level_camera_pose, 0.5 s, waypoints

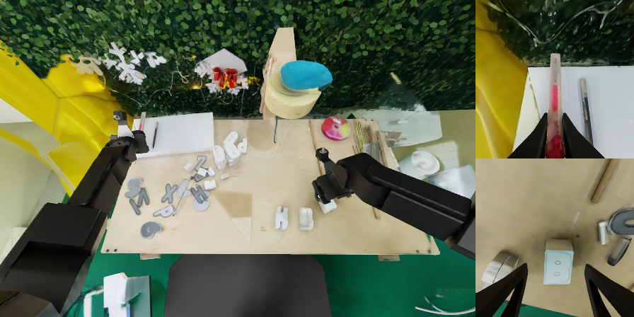R 257 603 209, -1 100 -1, 94 1 33, 63. L -348 595 423, -7 56 82, 100 0 8, 16. Base. Camera 656, -1 88 48, 100 1 0
R564651302499600499594501533063 L413649356493556582600500508016 B500500500

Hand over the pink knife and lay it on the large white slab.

R565651302499600499594501533063 L413652355493557582600500509002
